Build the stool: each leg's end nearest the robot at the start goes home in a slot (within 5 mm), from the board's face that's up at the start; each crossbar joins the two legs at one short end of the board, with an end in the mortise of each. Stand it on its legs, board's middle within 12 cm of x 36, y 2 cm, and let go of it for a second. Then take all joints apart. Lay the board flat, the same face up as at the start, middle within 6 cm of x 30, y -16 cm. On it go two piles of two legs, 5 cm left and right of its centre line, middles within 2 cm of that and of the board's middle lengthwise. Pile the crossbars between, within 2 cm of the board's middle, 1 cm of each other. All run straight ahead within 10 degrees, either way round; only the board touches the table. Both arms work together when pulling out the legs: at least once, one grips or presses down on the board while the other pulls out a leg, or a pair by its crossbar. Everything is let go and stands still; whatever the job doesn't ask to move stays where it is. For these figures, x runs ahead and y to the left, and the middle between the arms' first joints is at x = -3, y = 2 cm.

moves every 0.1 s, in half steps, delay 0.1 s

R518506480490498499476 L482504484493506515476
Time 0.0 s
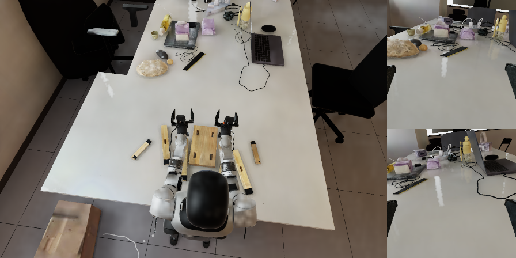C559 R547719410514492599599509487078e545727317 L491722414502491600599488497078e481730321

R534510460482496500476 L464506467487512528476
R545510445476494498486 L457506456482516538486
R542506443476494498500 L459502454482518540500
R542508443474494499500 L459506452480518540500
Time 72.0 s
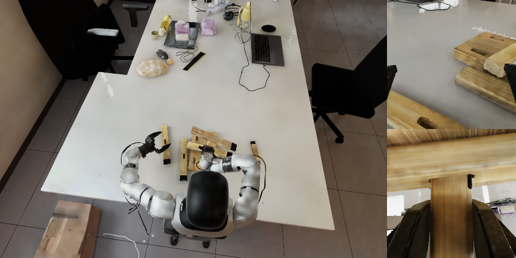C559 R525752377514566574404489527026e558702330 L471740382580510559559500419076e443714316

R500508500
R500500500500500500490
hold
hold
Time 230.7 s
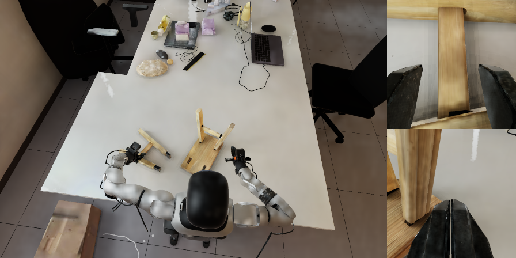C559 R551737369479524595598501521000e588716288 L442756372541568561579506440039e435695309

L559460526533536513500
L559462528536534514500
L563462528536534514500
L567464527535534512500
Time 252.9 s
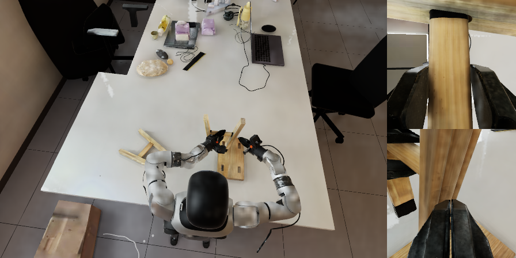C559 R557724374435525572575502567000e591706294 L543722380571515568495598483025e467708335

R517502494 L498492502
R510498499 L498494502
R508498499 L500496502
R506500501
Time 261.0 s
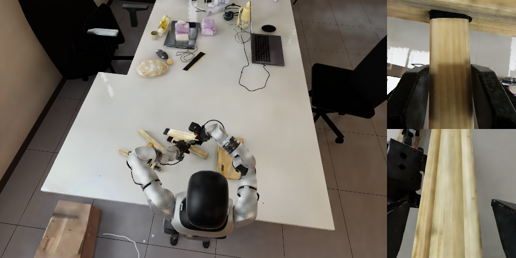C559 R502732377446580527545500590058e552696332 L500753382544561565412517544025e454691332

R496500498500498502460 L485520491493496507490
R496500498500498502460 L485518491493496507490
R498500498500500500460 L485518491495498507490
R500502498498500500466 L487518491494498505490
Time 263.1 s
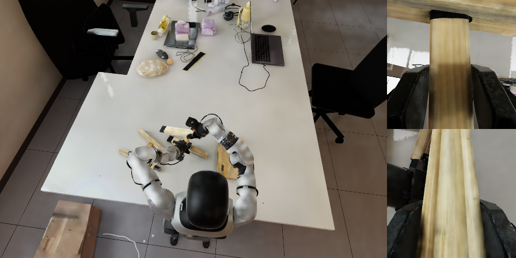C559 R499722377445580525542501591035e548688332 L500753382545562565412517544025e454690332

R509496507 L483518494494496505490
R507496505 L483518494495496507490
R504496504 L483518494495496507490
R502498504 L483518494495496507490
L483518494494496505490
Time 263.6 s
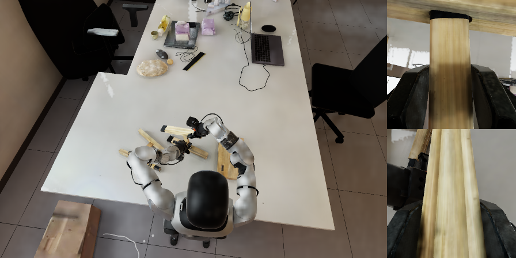C559 R499722377446580526543500590035e549688332 L500753382545562565412517544025e454690332

L483518494494496505490
L483518494495496507490
L483518494495496507490
R517498504506516503490 L483518494495496507490
R531498511509532505490 L483518494494496505490
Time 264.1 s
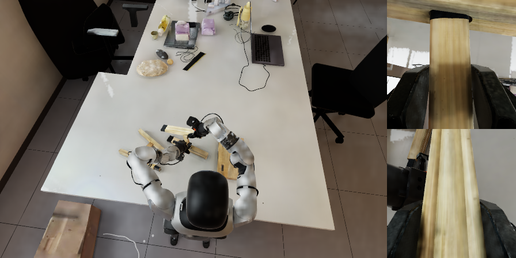C559 R500722378446580527545499590035e549689332 L500753382545562565412517544025e454690332

R545500503511540509490 L483518494494496505490
R546498497511540509490 L483518494495496507490
R559504486513538509490 L483518494495496507490
R566508475513536507490 L483518494494496505490
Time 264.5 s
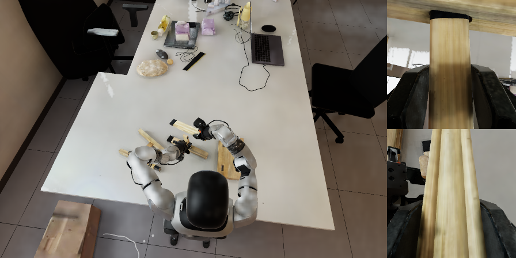C559 R508724379452576544565497576035e555698331 L500753382545562565412517544025e454690332

R555506470511526507490 L483518494494496505490
R552506462509522507490 L483518494495496507490
R550512457509520507490 L483518494495496507490
R560516456509524507490 L483518494495496507490
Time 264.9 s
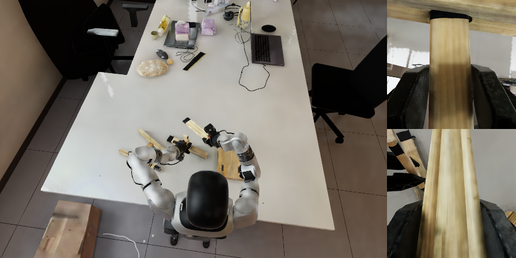C559 R522728374462572559580494559035e564709325 L500753382545562565412517544025e454690332

R556512456511522509490e567534443 L483518494494496505490
R560514458511526509490e572526434 L483518494494496505490
R556518458511526507490 L483518494495496507490
R546522457509524511490 L483518494495496507490
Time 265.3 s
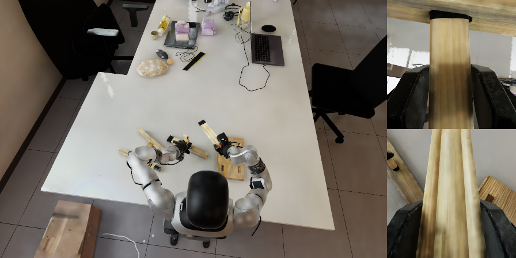C559 R534731368471568568589492546035e574715316 L500753382545562565412517544025e454690332

R557522464511528509490 L483518494495496507490
R558516474513528507490e533522426 L483518494494496505490
R562518480515530505490e526520423 L483518494494496505490
R566522481515534505490 L483518494495496507490
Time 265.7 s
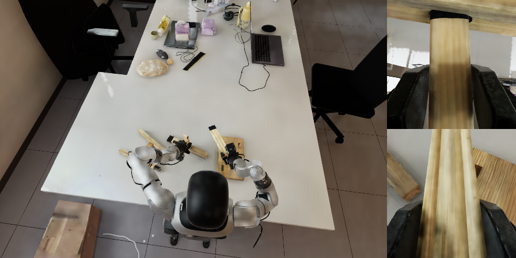C559 R543736362479564574595495531035e579722303 L500753382545562565412517544025e454690332

R550520483511528505490 L483518494495496507490
R557516486514530503490 L483518494495496507490
R555520484513528505490 L483518494494496505490
R556522482510530503490 L483518494494496505490
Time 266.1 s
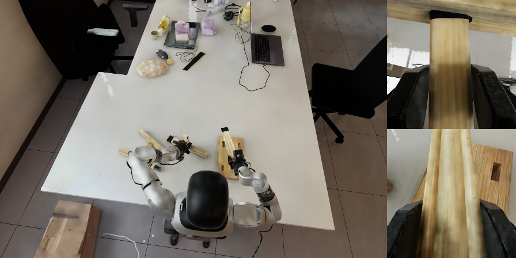C559 R553741358491559580599497513035e581725291 L500753382545562565412517544025e454690332

R535508490510518501490 L483518494495496507490
R529506491508514501490 L483518494495496507490
R527512489506514501490 L483518494495496507490
R529514487504516502490 L483518494494496505490
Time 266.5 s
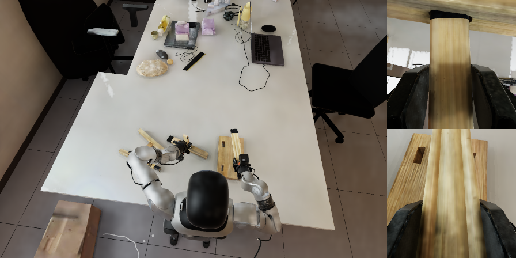C559 R560743356501555584600499500035e579728282 L500753382545562565412517544025e454690332

R523512488504512502490 L483518494494496505490
R521510488502510500490 L483518494495496507490
R517510488502510500490 L483518494495496507490
R515510490502508502490 L483518494495496507490
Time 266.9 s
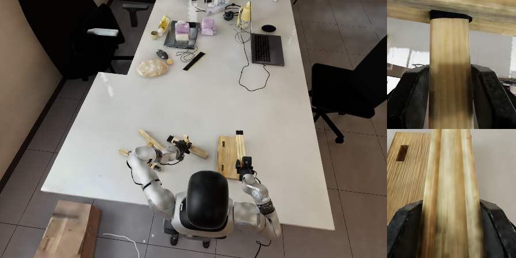C559 R564745356505553584600499494035e579728278 L500753382545562565412517544025e454690332

R515512488502508502490 L483518494494496505490
R517510488502508500490 L483518494494496505490
R511510489500506500490 L483518494495496507490
R505506491 L483518494495496507490
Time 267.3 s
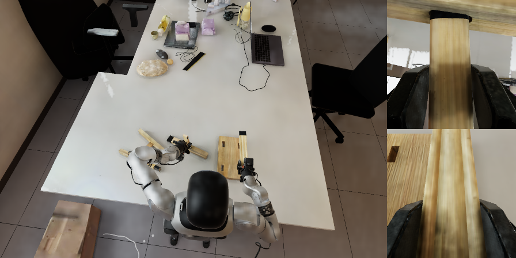C559 R566746355508552585600500490035e578728275 L500753382545562565412517544025e454690332

R503506492 L481518494495496507490
R503508492 L483518494495496507490
R501508492 L483518494494496505490
R501508492 L483518494494496505490
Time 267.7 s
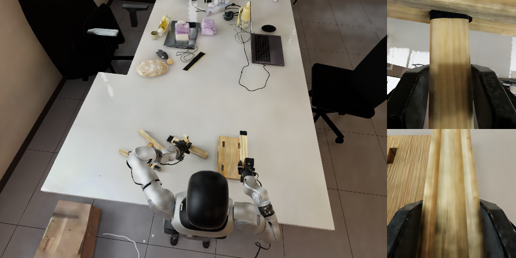C559 R566746355509552585599501490035e578728275 L500753382545562565412517544025e454690332

R501504494 L483518494495496507490
R500502496 L483518494495496507490
L483518494495496507490
L483518494494496505490
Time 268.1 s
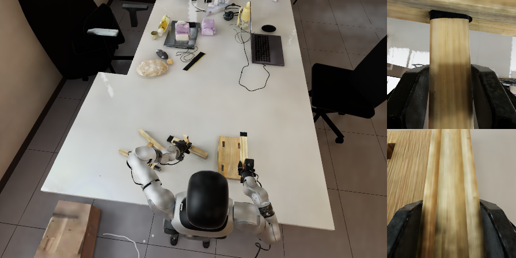C559 R567746354509552585599500489035e577728274 L500753382545562565412517544025e454690332

L483518494494496505490
L483518494495496507490
R498518502 L483518494495496507490
R498534504 L483518494495496507490
R498540504 L483518494494496505490
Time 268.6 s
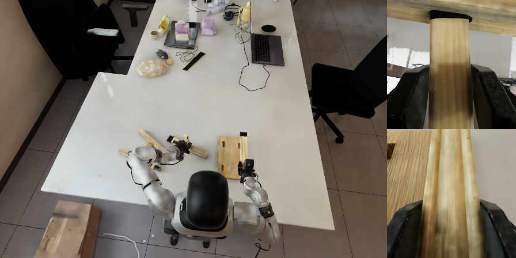C559 R566749354509552585599501489035e577729274 L500753382545562565412517544025e454690332

R498534504 L483518494494496505490
R498528502 L483518494495496507490
R498526502 L483518494495496507490
R498524500 L483518494495496507490
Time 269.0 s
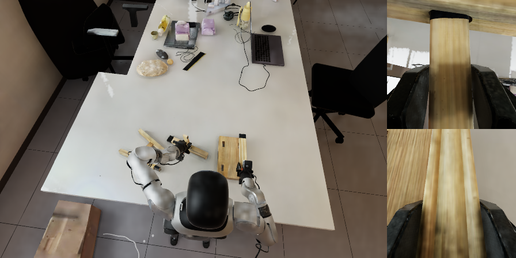C559 R566753355509552585599500489035e575730273 L500753382545562565412517544025e454690332

R498520500 L483518494494496505490
R498520500 L483518494494496505490
R498518500 L483518494495496507490
R498516500 L483518494495496507490
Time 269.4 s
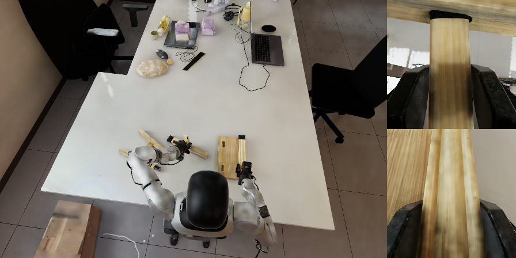C559 R566756355509552585599500489035e575730272 L500753382545562565412517544025e454690332

R498510500 L483518494495496507490
R496506498 L483518494495496507490
R496506498 L483518494494496505490
R498506498 L483518494494496505490
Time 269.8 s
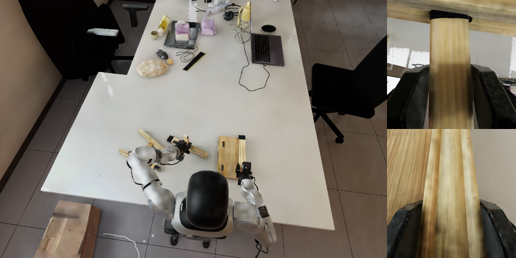C559 R566757355510551585599500489035e574730272 L500753382545562565412517544025e454690332

R496504498 L483518494495496507490
R498504498 L483518494495496507490
R498504498 L483518494495496507490
R498504498 L483518494494496505490
R498504498 L483518494494496505490
R498504498 L483518494495496507490
R498504498 L483518494495496507490
R500504498 L483518494495496507490
L483518494494496505490
L483518494494496505490
L483518494495496507490
R500500498498500500519 L483518494495496507490
R500500498498500500519 L483520494495496507490
R498478500500500500516 L483518494494496505490
R499452506 L483518494494496505490
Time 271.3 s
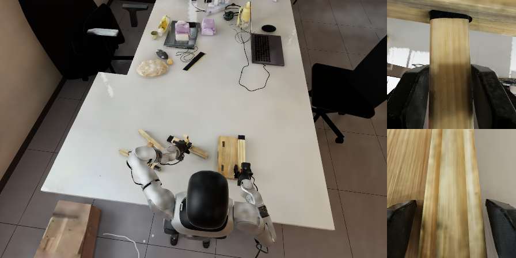C559 R566759354508554584600500490051e575730273 L500753382545562565412517544025e454690332

R483438514504490498500 L483518494495496507490
R470438517502480498500 L481518494495496507490
R450456521498468498500 L483518494495496507490
R438476522496462498500 L483518494494496505490
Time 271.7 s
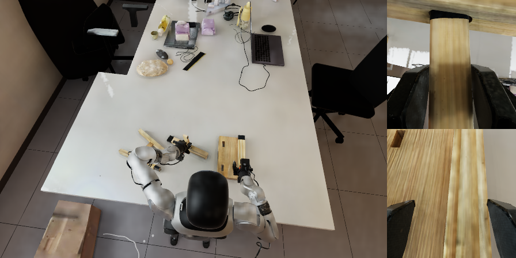C559 R562750356502554584600499498052e577729277 L500753382545562565412517544025e454690332

R432486527496458496500 L483518494494496505490
R430496523494456497500 L483518494495496507490
R430494523494456497500 L483518494495496507490
R430494525494456497500 L483518494495496507490
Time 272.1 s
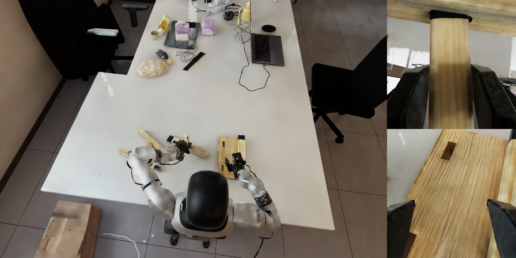C559 R548748361479557580596497528052e580727289 L500753382545562565412517544025e454690332

R430496525492456497500 L483518494494496505490
R432500523491456495500 L483518494494496505490
R434502525493458495500 L483518494495496507490
R437504529495458494500 L483518494495496507490
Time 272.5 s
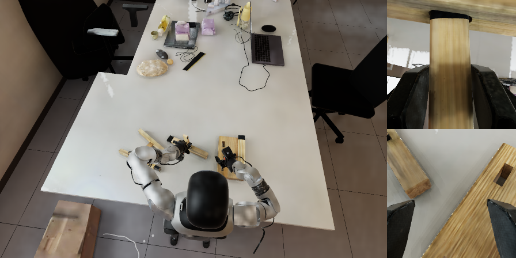C559 R536747364460561569586498551052e580724299 L500753382545562565412517544025e454690332

R435506529496458496500 L483520494495496507490
R433500533498458496500 L483518494494496505490
R460500524500474496500 L483518494494496505490
R466500524500476498500 L483518494495496507490
